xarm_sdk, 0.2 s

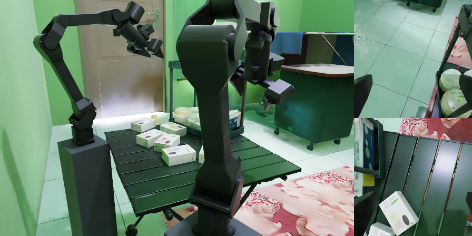R 289 -208 208, 45 23 -86, -7 -95 -30, 86. L 353 311 297, 80 0 -60, 1 -100 1, 85. Camera -328 -551 373, 65 69 -31, 73 -69 0
right.set_servo_cartesian([289.0, -208.0, 208.0, -160.9, -24.6, -12.6])
right.set_gripper_position(849)
left.set_servo_cartesian([353.5, 311.4, 297.0, 179.1, -53.2, 1.4])
left.set_gripper_position(839)

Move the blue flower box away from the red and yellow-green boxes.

right.set_servo_cartesian([256.5, -156.6, 171.0, -160.7, -9.9, -13.6])
right.set_gripper_position(850)
